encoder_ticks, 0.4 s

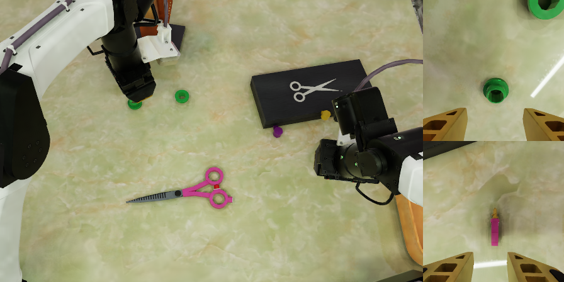R joints 16 74 40 -36 7 21, 258 -256 58, 34 -4 -94, -12 -99 0, 26. L joints -23 133 117 -72 1 38, 426 128 65, 3 -4 -100, -87 -50 -1, 45. Camera 2 3 707, 42 -4 -91, -2 -100 4
2226,2895,2500,1635,2131,2290,26,1782,3558,3385,1228,2063,2483,45

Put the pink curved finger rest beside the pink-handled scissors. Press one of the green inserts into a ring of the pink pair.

2226,2895,2500,1627,2132,2290,26,1787,3572,3406,1191,2047,2483,45
